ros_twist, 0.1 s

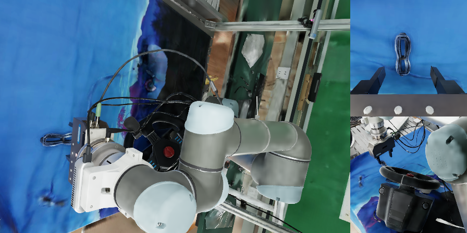R 673 112 58, -16 0 -99, 3 -100 0, 75. Camera 989 -45 577, -81 10 -58, -59 -18 79

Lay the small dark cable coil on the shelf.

twist: {linear: {x: -0.001, y: 0.001, z: -0.009}, angular: {x: 0.00, y: 0.00, z: 0.00}}
gripper: {position: 0.076}
